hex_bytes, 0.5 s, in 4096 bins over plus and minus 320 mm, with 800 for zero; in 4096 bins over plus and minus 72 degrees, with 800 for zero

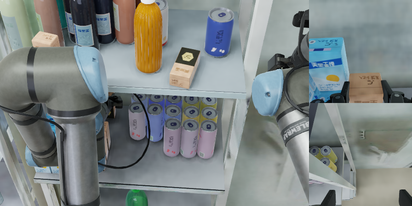R 343 703 771, 4 87 50, 100 0 -9, 88. L -166 1028 1022, 6 50 86, 100 0 -7, 48. Camera 1145, 0 72 69, 100 0 0

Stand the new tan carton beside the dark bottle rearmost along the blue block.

8008008008008008000007CE80181B8008008009E5
